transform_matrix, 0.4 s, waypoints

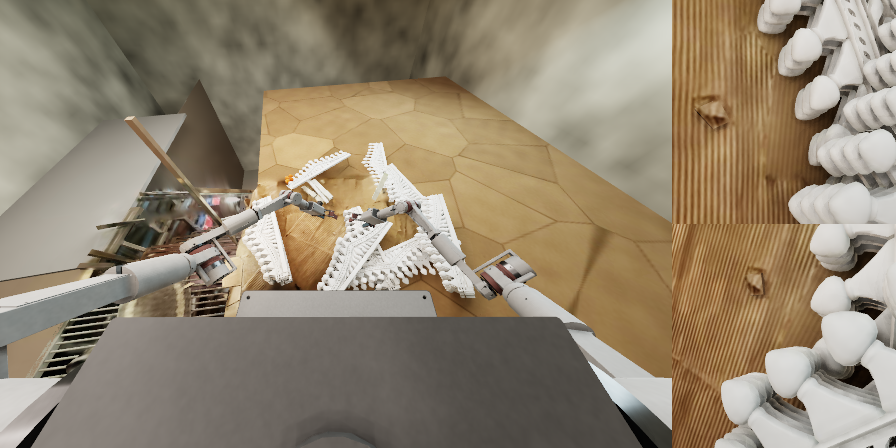R 695 -105 156, 36 45 -81, -5 -86 -50, 77. L 733 31 158, 26 -56 -79, -39 -81 45, 78. Base. Camera 114 -1 955, 59 0 -81, 0 -100 0
right matrix: 0.931 -0.049 0.361 0.695 -0.221 -0.863 0.453 -0.105 0.289 -0.502 -0.815 0.156; gripper: 0.077
left matrix: 0.884 -0.390 0.258 0.733 -0.192 -0.805 -0.561 0.031 0.426 0.446 -0.787 0.158; gripper: 0.078
base: 0.000 0.000 0.000

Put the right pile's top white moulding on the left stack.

right matrix: 0.861 -0.405 0.307 0.588 -0.505 -0.752 0.424 -0.125 0.059 -0.520 -0.852 0.150; gripper: 0.076
left matrix: 0.786 -0.614 0.071 0.664 -0.450 -0.647 -0.615 -0.004 0.424 0.452 -0.785 0.153
